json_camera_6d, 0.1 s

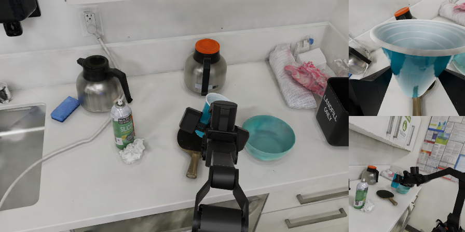R 106 17 989, -2 -30 95, 92 36 14, 74. Camera 870, 2 -71 -70
{"arm": {"position": [0.106, 0.017, 0.989], "rotation": [0.387, -0.883, -0.266, 0.922, 0.363, 0.136], "gripper": 0.074}}

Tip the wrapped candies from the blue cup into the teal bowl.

{"arm": {"position": [0.147, -0.003, 1.013], "rotation": [0.657, -0.726, -0.205, 0.754, 0.635, 0.167], "gripper": 0.071}}
